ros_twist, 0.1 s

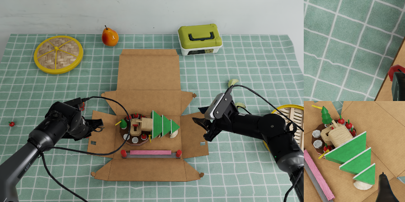R 301 -154 196, 46 64 -62, 81 -59 -1, 35. L 277 221 103, 15 4 -99, 33 -95 1, 3. Camera 0 -3 851, 47 0 -88, 0 -100 0

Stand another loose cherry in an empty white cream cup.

right_twist: {linear: {x: 0.000, y: 0.000, z: 0.000}, angular: {x: 0.00, y: 0.00, z: 0.00}}
right_gripper: {position: 0.035}
left_twist: {linear: {x: -0.005, y: -0.105, z: -0.007}, angular: {x: -0.02, y: -0.01, z: -0.24}}
left_gripper: {position: 0.000}
